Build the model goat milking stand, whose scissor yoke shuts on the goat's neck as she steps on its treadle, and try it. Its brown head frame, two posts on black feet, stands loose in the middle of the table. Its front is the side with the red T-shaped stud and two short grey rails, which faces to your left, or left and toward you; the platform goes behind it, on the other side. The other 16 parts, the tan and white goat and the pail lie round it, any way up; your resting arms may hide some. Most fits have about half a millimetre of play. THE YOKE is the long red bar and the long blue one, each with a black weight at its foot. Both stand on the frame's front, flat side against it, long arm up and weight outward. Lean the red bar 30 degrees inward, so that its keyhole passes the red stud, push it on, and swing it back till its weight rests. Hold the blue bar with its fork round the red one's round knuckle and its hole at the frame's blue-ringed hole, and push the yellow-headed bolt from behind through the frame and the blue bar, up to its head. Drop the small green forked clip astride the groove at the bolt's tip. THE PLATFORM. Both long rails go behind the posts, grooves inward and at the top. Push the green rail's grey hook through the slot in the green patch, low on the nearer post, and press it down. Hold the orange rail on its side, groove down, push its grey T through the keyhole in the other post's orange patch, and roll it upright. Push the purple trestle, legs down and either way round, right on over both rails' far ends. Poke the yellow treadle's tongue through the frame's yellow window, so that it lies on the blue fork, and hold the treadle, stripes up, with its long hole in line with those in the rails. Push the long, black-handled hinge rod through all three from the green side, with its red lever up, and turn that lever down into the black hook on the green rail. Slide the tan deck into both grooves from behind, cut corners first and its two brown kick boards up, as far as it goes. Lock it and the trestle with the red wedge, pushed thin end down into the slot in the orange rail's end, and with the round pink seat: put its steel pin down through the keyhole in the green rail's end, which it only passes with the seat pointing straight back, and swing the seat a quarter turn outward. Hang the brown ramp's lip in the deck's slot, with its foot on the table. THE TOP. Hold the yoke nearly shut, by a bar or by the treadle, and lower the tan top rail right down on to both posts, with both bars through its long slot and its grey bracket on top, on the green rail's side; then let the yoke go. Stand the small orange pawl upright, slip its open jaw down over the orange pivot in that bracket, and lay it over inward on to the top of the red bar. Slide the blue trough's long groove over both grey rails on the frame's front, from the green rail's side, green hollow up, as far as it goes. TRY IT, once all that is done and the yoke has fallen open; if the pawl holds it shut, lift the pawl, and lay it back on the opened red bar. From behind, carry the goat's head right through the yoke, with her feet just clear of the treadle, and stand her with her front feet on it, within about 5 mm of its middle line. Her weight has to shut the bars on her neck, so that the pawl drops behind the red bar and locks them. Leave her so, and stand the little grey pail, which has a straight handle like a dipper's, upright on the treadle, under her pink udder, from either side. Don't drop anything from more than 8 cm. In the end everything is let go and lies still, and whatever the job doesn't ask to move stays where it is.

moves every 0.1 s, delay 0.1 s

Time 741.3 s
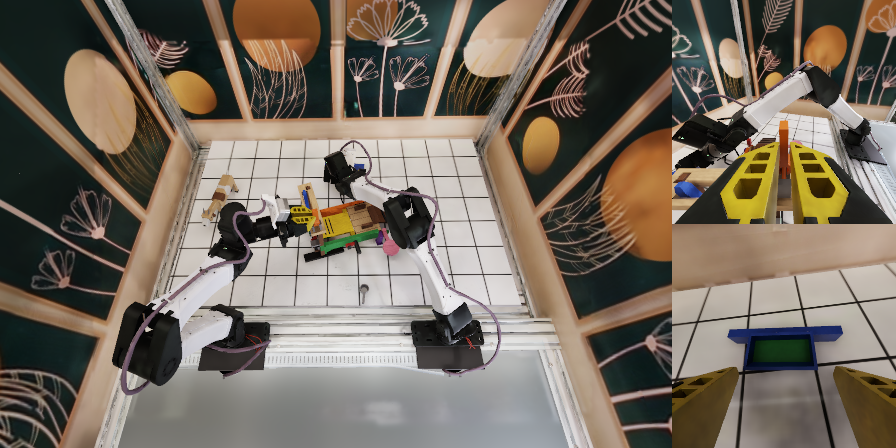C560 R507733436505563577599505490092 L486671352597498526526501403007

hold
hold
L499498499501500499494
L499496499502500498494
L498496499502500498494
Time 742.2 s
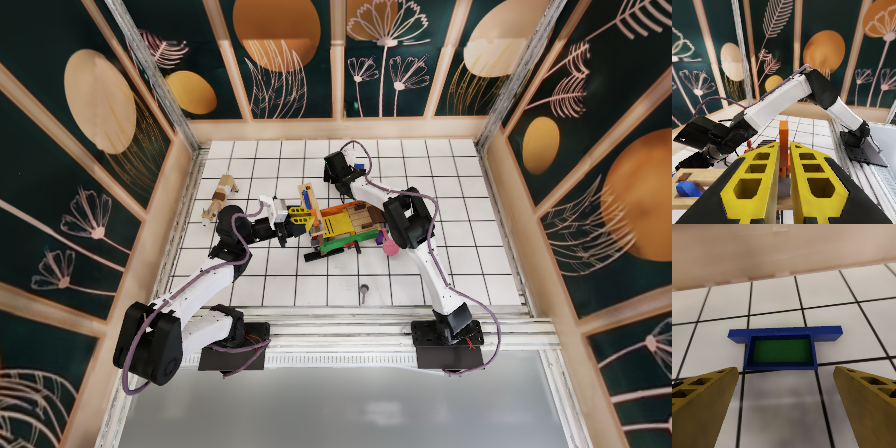C560 R507733436505563577599505490092 L485671352596495526526502403007

hold
hold
hold
hold
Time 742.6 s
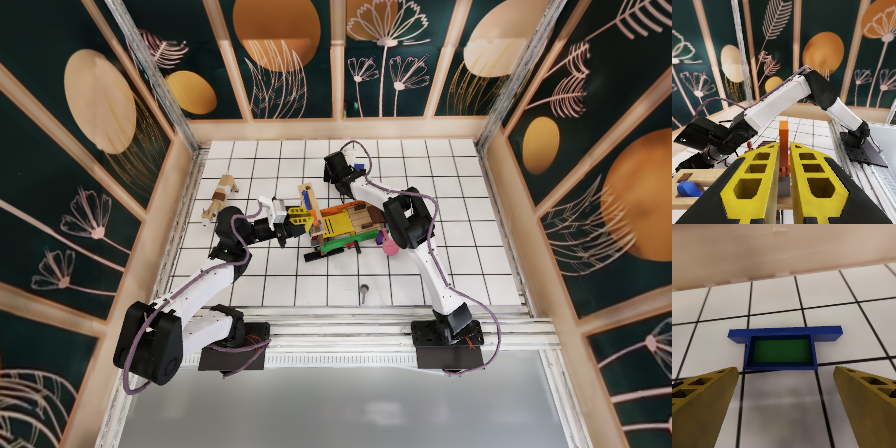C560 R507733436505563577599505490092 L485671352596494526526502403007

hold
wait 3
L500502500
L500503500501500500494
L501507501
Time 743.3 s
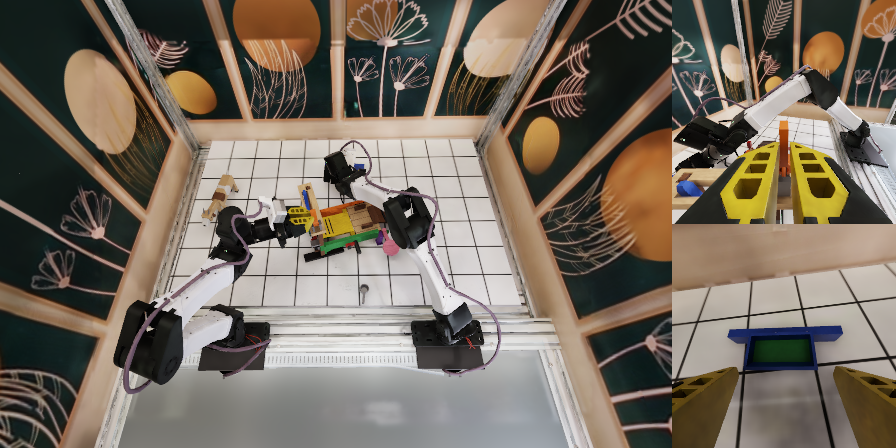C560 R507733436505563577599505490092 L485671352596494526526502403007

L501510501499500500494
L501508500
L501507500
L500504500
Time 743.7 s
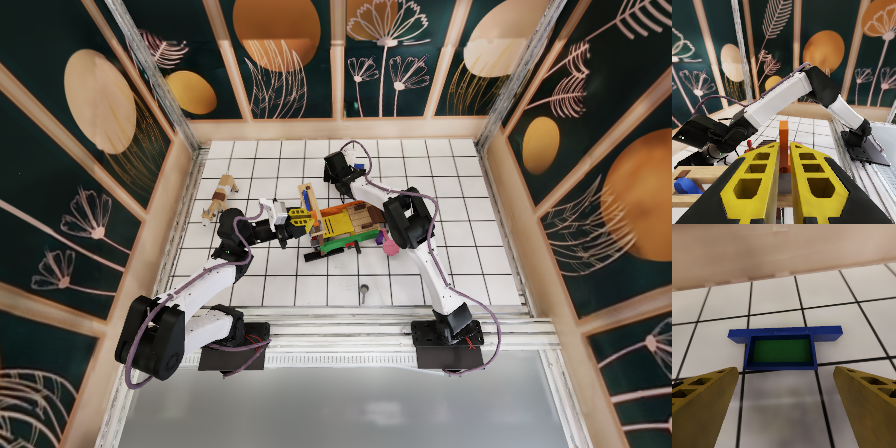C560 R507733436505563577599505490092 L485673352596494526526502403007

L500503500
L500503500
L501503500
L501503500
L500502500
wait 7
L500502499500500500494
L501503499501500500494
L501507499
L501509500500500500494
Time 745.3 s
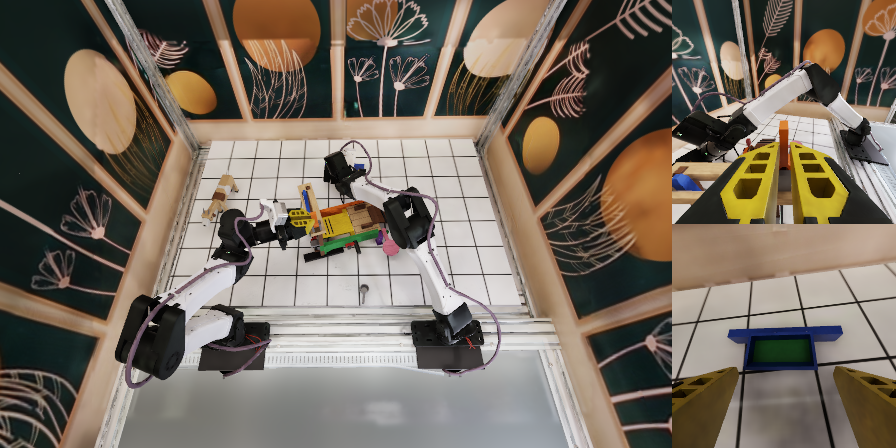C560 R507733436505563577599505490092 L485674352596494526526501403007

L500508501
L500504501
L500502501
L500502501
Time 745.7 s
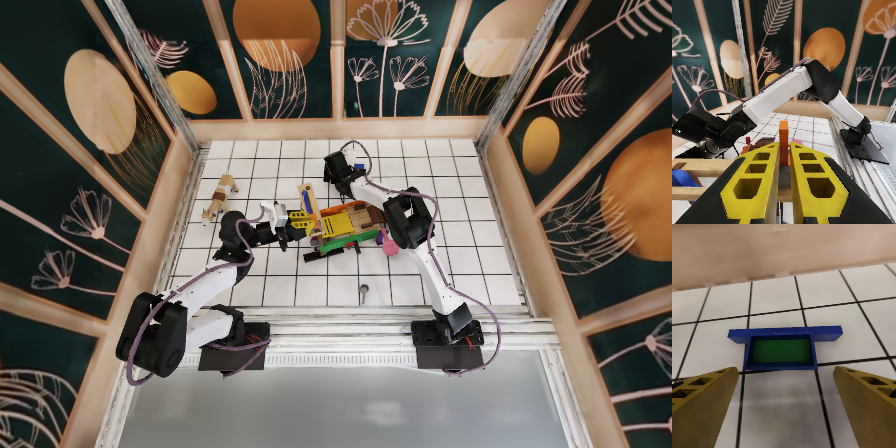C560 R507733436505563577599505490092 L485676352596494526526501403007

hold
L500502501
hold
hold
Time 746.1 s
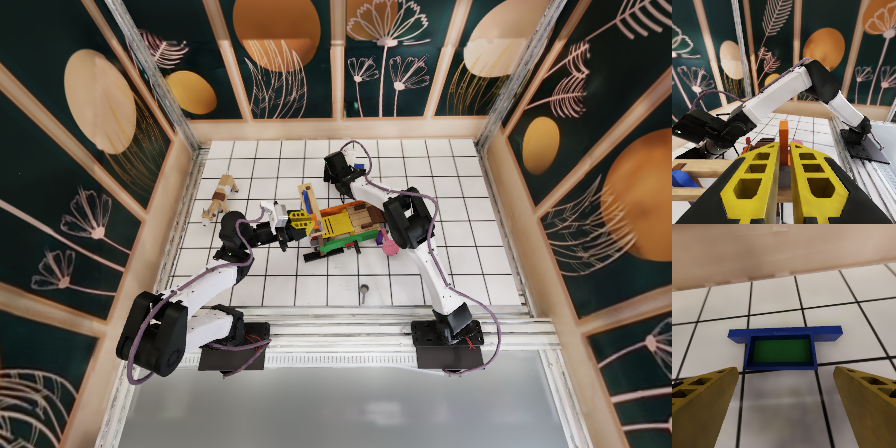C560 R507733436505563577599505490092 L485676352596494526526502403007

hold
hold
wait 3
L500501501490501498494
L500501502480503496494
